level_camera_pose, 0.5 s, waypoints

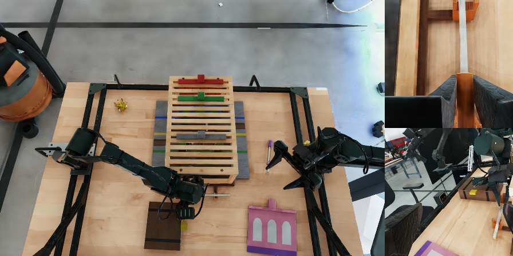R 272 831 203, -85 10 -52, -48 29 83, 80. L 8 1016 178, 46 89 1, 1 1 -100, 14. Camera 1047, 0 91 41, 100 0 0
R568708301415510448452529583080 L502754295546589501501501400014

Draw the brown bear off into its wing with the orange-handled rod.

L505754293561579501501500400000
